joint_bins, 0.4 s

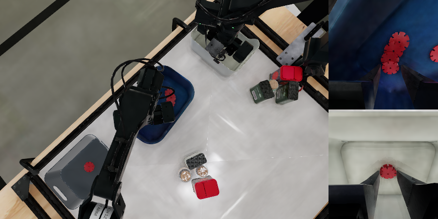R joints -58 100 58 -49 0 -64, 243 -310 24, -2 1 -100, 100 9 -2, 30. L joints 29 147 130 -76 -1 -26, 239 42 17, -2 4 -100, -56 -83 -2, 38. Camera 140 48 755, 11 -10 -99, -70 -72 -1

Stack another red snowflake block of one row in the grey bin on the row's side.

128 128 128 128 128 128 144 128 126 125 129 128 128 66
